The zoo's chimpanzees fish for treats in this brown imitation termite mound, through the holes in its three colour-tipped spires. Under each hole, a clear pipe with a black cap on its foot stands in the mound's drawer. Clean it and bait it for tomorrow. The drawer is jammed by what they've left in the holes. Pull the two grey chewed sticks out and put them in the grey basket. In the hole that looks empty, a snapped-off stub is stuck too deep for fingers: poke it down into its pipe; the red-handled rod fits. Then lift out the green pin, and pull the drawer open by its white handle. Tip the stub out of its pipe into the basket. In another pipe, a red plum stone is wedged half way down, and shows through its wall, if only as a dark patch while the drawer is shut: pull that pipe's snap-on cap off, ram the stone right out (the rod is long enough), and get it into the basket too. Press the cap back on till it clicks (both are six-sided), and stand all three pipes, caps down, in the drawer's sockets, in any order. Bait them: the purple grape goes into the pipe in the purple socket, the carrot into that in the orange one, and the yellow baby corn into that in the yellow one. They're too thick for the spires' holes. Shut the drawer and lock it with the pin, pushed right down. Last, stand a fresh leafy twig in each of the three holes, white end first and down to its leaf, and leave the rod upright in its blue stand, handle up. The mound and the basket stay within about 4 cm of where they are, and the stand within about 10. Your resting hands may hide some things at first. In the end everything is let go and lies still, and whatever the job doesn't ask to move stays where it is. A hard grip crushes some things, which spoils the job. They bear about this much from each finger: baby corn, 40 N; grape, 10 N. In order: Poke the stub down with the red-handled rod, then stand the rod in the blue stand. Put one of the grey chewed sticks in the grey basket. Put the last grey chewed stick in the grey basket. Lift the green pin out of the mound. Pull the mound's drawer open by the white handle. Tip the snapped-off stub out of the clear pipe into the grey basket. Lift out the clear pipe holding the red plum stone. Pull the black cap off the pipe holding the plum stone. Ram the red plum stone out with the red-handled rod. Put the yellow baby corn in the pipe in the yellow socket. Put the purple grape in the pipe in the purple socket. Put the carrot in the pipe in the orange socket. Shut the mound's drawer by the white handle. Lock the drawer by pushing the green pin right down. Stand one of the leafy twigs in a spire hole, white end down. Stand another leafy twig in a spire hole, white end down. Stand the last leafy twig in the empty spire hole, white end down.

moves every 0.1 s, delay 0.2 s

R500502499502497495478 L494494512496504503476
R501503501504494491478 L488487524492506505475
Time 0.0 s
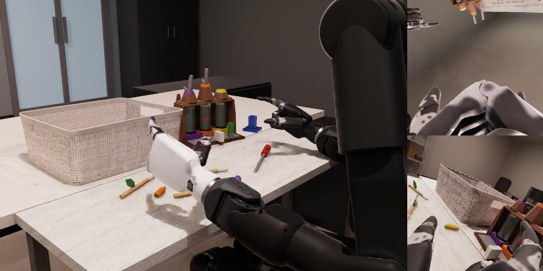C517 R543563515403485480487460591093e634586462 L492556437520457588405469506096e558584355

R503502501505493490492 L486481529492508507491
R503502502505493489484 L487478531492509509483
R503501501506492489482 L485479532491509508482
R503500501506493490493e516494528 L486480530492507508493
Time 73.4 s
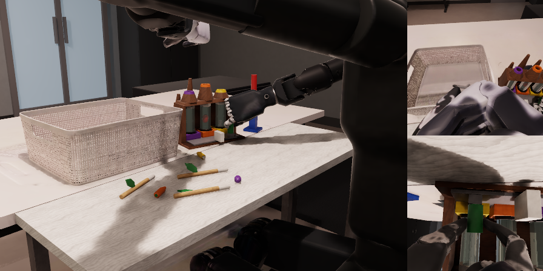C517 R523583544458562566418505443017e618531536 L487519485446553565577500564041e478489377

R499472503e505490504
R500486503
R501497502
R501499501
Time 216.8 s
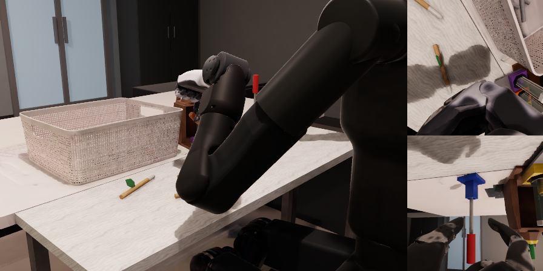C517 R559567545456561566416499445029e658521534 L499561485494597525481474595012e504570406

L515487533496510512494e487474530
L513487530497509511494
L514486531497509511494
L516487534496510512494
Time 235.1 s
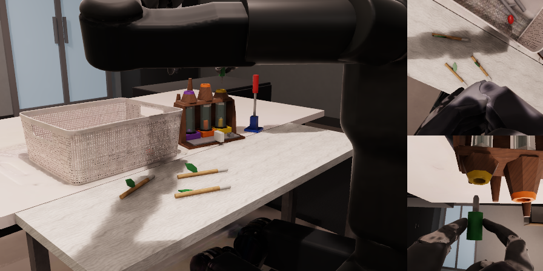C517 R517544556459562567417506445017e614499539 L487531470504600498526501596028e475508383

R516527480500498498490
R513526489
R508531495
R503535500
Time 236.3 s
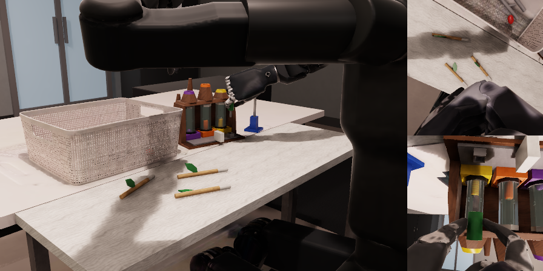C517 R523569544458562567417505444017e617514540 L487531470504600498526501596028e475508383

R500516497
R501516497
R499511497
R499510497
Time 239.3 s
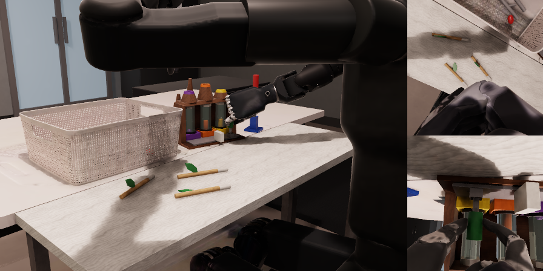C517 R523581543457562566418504443017e617527537 L487531470504600498526501596028e475508383

hold
R499502501
R499504502
R499506501
R500507501
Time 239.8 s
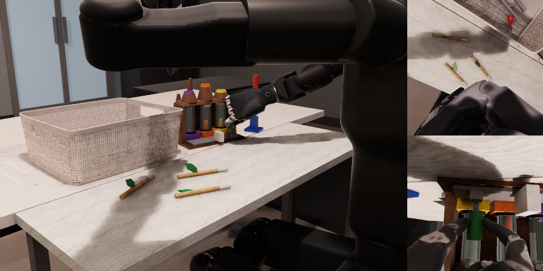C517 R523582543458562566418504443017e617527537 L487531470504600498526501596028e475508383

R501506501
R501507501
R500507501
R500506501
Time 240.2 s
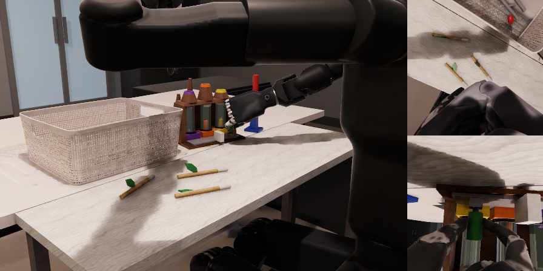C517 R523584543458562566418505443017e617528537 L487531470504600498526501596028e475508383

R500503501
hold
hold
hold
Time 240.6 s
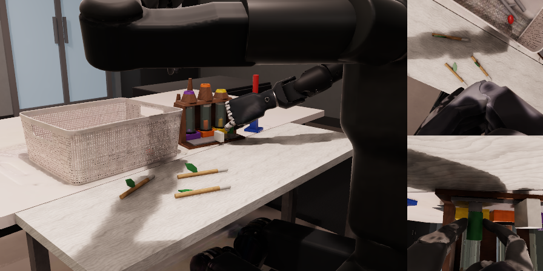C517 R523586543457562566418504443017e617529536 L487531470504600498526500596028e475509383

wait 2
R500501501501501500527 L507513497501496496500
R500501501501501500527 L514526493503492493500
R500501500500500500516 L517534490503492493500
R501501499500500500505 L517537487502492491496
L516538485503490489500
L512529488501492492500
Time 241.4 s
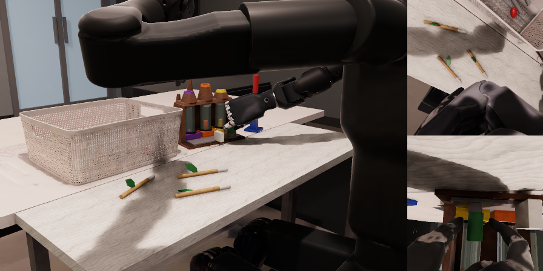C517 R523586544458561567418505444031e616530536 L491539468511599504517494598028e475514379

R502485499 L511528486500492491500
R504471498 L511528485502490489500e510532482
R516468500499501501500e522485507 L511532481501489486500e514537477
R526470506500502502500e532486507 L513533480500489484500
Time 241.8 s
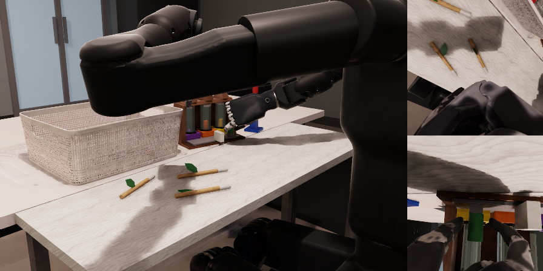C517 R524585542459562566418505444031e618529536 L495549464522597510503489599028e478523373

R522484507 L509523486500492489500
R528493508499503499500 L508519488500494491500
R533492506498503500500 L506517489501493490500e514526487
R537491507 L506519487500492490500e516529486
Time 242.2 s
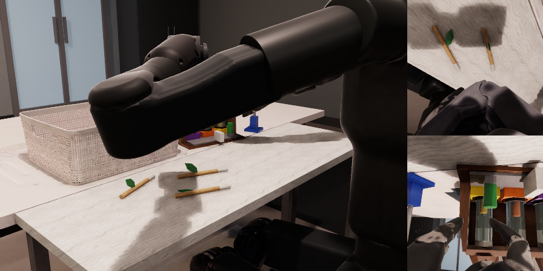C517 R530575543458562567417503444031e626524539 L499558459536592515489488599028e482533365

R539489509499503500505 L507522486499492489500
R540487509499503501505 L509523486499492488500
R537488508 L508521488499492489500
R538489509499503500500 L507521487498492489500
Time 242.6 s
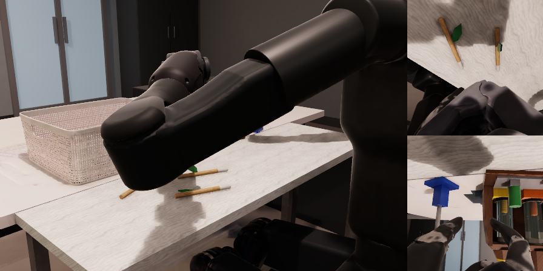C517 R543572544459563566416502446033e637520539 L499564454544587520477489597028e487541360

R539488508498503500500 L507521487498492488500
R537487508499503501500e538488491 L505520487498492489500
R536488509500503501500e537489489 L504520489498493490500
R536493507499503499500 L503518492499495492500
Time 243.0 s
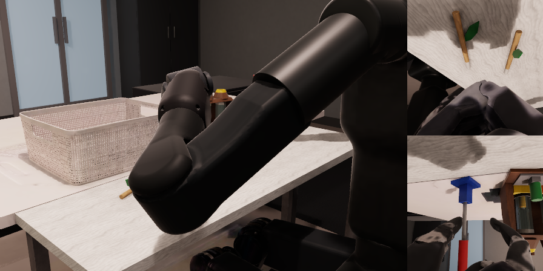C517 R556568546460564566415500448033e650514538 L502571450553581523467495594028e495553356

R533496505499503498500 L503516493499496494500e523525499
R526494505 L504513495499497495500e523527503
R516495503 L505508498500498495500
R508496503 L503509499
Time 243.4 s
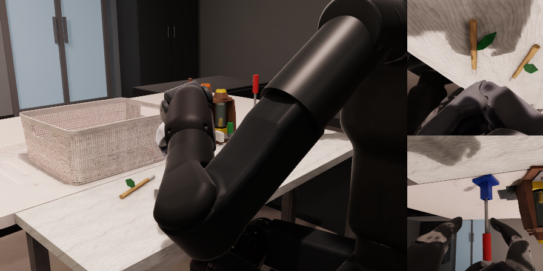C517 R567565548462564566413500450033e660510535 L502577446558577526460500592028e502560354

R502498501 L501511499e515515504
R500498500 L502512500e517518505
R500498499e504504498 L503511501
R500498499e504505498 L502510500
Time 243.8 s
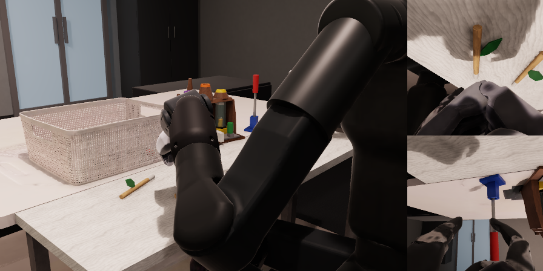C517 R570564549463564567413500451033e663508533 L502580446560576526459501591028e507565355

R502502499 L501509499
R502503499 L501508500e512511504
L501507500e512512505
L502505501
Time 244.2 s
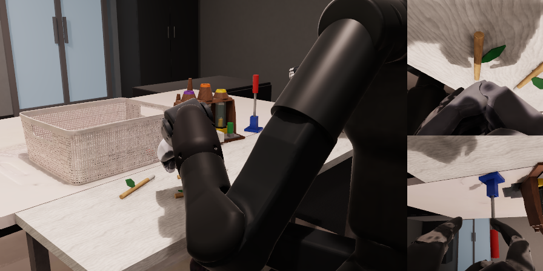C517 R570563549462564567413499451033e664509533 L503583446560575526459501591028e511568356

L502502500
hold
hold
hold
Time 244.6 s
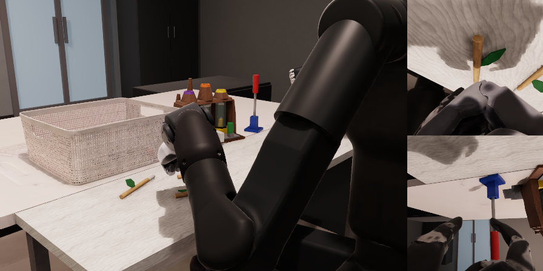C517 R570564548462565566413499451033e664509533 L503584446561575527459501591028e513571357

hold
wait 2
L500511500
L499523501
L500522501
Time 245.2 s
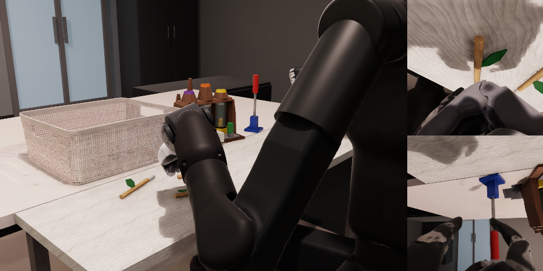C517 R570564548462565566413499451033e664509533 L503585446560575526459501591028e514571357

L503515500
L502509500e510507503
L501507501e509507504
L501504501500500500473
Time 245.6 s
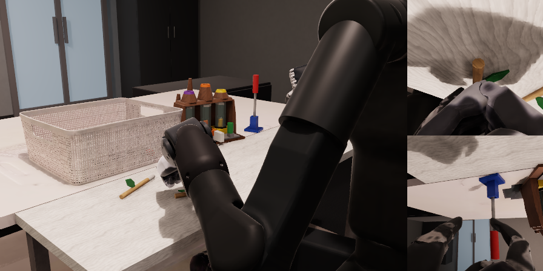C517 R570564548462565566413499451033e664509533 L503591446560575526459501591028e517573356

L500502500500499500473
hold
hold
hold
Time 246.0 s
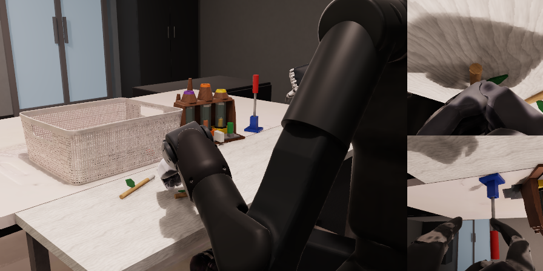C517 R570564548462564566413499451034e664509533 L502592446560575527458500591008e518575357

hold
L500487500
L499475500
L498467501
L495465502
L496477502
L497489502
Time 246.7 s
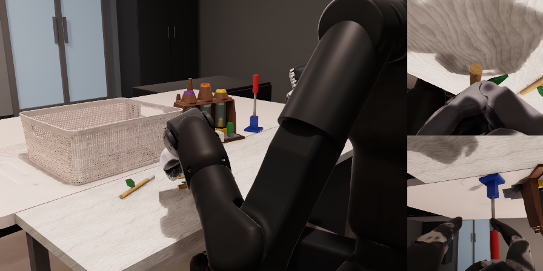C517 R570564548462564566413499451034e664509533 L504585446562574526459502591008e516573358

L499497501
L500498500
hold
hold
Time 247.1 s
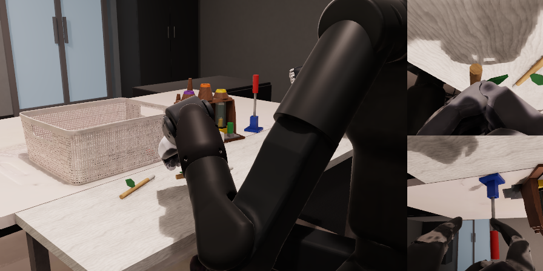C517 R570564548462564566413499451034e664509533 L503582446561575527459501591008e513572359

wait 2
L502494514501504506498
L505489527502507512498
L506487529503508512498
L509485532503509511498
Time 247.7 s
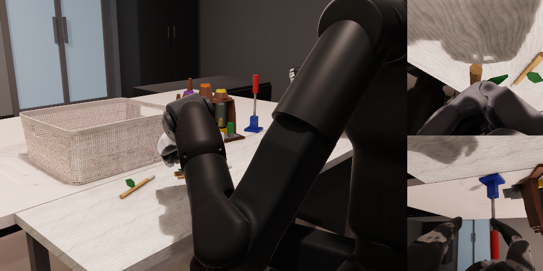C517 R570564548462564566413499451034e664509533 L502580448557578526460499592008e511572362

L507484534503509514498
L507485530504508512498
L507485531504509512498
L505485534503509514498
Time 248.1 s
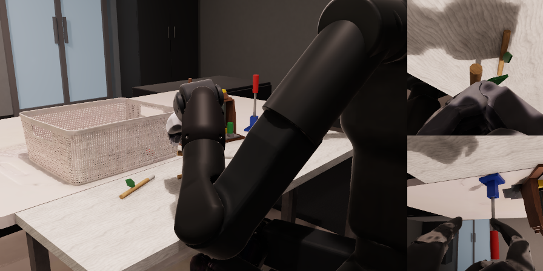C517 R570564548462564566413499451034e664509533 L504575460546586523470490595008e505571373

L506487530502508511498
L506486530502508511498
L505485533503508514498
L506486530503508512498
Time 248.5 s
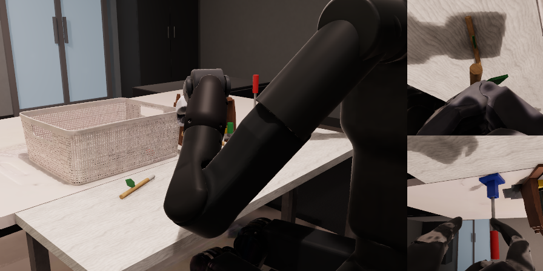C517 R570564548462564566413499451034e664509533 L506570470534592522482483597008e501570385

L508486531503509511498
L506484534503509514498
L506485530504507512498
L507484532504508512498e489482527
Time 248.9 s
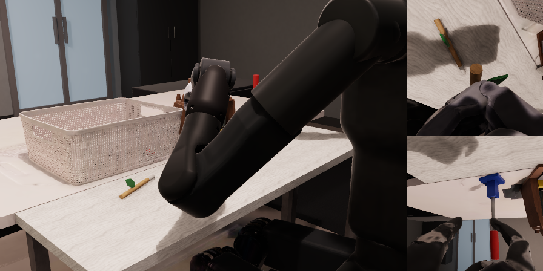C517 R570564548462564566413499451034e664509533 L507566481521596521495479598008e498566395

L507484534503509514498e487478528
L505486529502508513498
L506484531503508513498
L506484534504509514498
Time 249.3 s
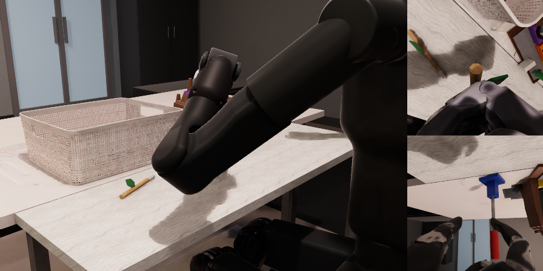C517 R570564548462564566413499451034e664509533 L509561492507597523508476597008e495561406

L507486530503508512498
L507486530503508512498
L507484533503509514498e496477527
L507486529502507512498e496478523
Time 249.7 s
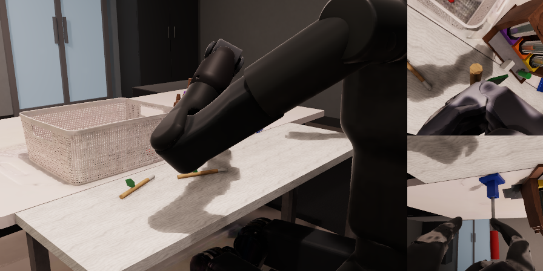C517 R570564548462564566413499451034e664509533 L510556502495596526519475595008e493556414

L506485529502507513498
L507484533503509514498
L507486529503508512498
L507486530503508512498
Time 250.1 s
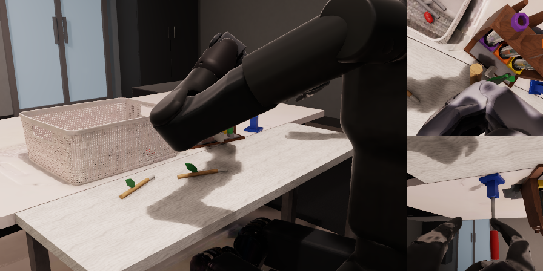C517 R570564548462564566413499451034e664509533 L512551514481593530534477591008e492547423

L507486533502509514498e498468523
L507487528502507512498e497467519
L505484528502507514498
L506483533503508515498
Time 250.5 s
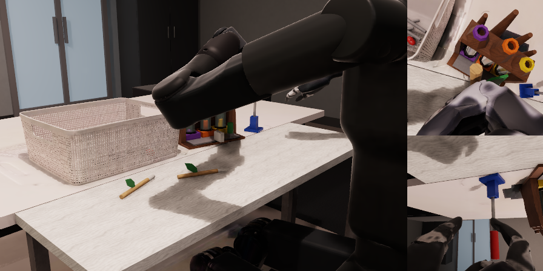C517 R570564548462564566413499451034e664509533 L514546525470588536547481586008e492539431

L506486528502507513498
L508487528502508513498e505467519
L508486532502509514498e507461521
L504486528502507513498
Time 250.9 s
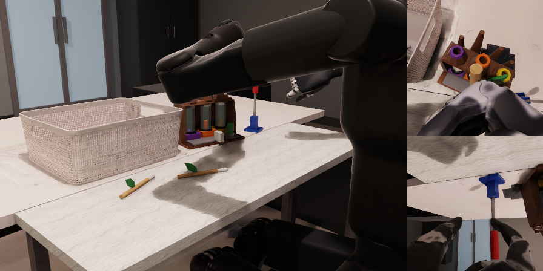C517 R570564548462564566413499451034e664509533 L515541535460582541555486582008e493530438

L505485527503506512498
L505488526502507512498
L506492524501507511498e513472517
L505493518501504508498e510474513
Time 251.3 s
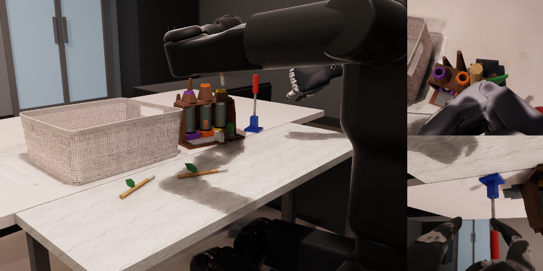C517 R570564548462564566413499451034e664509533 L516535547451572549566493575008e496518445

L501497514501502506498
L500502513501502504498
L499506511500502503498
L499507509
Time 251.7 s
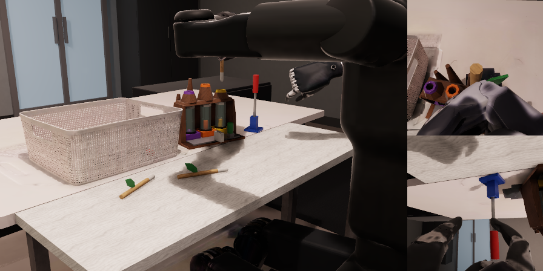C517 R570564548462564566413499451034e664509533 L517534553447567552570499572008e500512449

L501504505
L502506503e502493502
L502508502e502494502
L500508501
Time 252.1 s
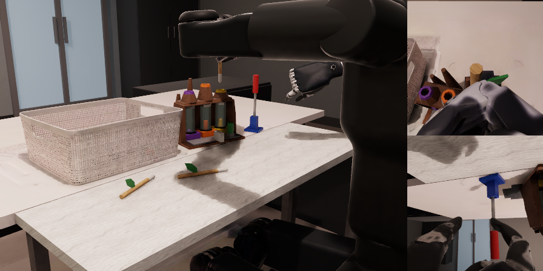C517 R570564548462564566413499451034e664509533 L516535556447567552570499571008e502512451

L501508501
L502507501
L503505501
L502504500
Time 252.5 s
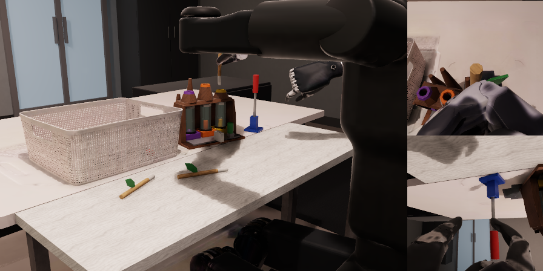C517 R570564548462564566413499451034e664509533 L516537556446566553570500571008e502510451

L502503500
L502503500
L502502500
L501502500
hold
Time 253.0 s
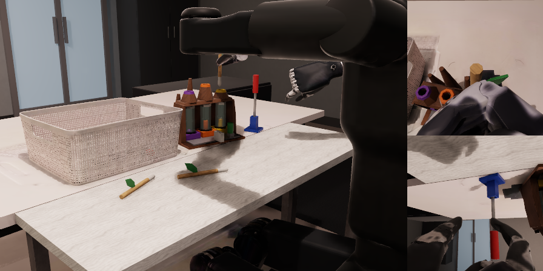C517 R570564548462564566413499451034e664509533 L516538556446566553570500571008e502511451

hold
hold
hold
hold
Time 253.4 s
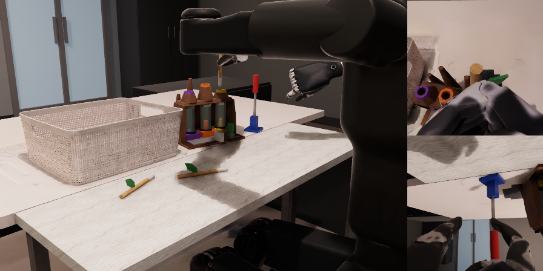C517 R570564548462564566413499451034e664509533 L516538556447566553571500571008e502511451

L503502500
L505504499
L504504499
L501503499
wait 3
